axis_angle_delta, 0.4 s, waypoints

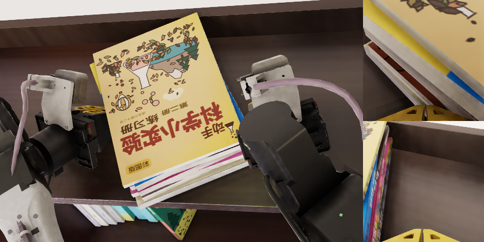R 442 158 450, 87 36 -34, 37 -93 -4, 0. L 454 413 408, 81 -34 -48, -32 -94 13, 0. Camera 3 -4 1115, 50 33 -80, 17 -94 -29

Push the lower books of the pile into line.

right position: 0.1 -0.8 2.0; rotation: 0.45 -0.76 -0.46 3.0
left position: 0.1 -2.2 1.3; rotation: -0.38 -0.44 -0.81 3.0
